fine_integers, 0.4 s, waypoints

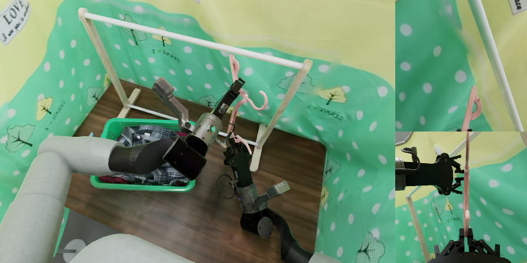R 439 -33 247, 74 49 46, 66 -68 -32, 5. L 537 4 369, 97 -21 -10, 1 -39 92, 10. Camera 126 -18 844, 46 14 -88, 30 -96 0
43926,-3288,24687,-13053,-1400,-19253,490,53669,388,36941,16359,8651,12858,1007

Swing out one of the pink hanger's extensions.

43822,-3275,24242,-13170,-1392,-19221,138,53669,388,36941,16368,8645,12837,0
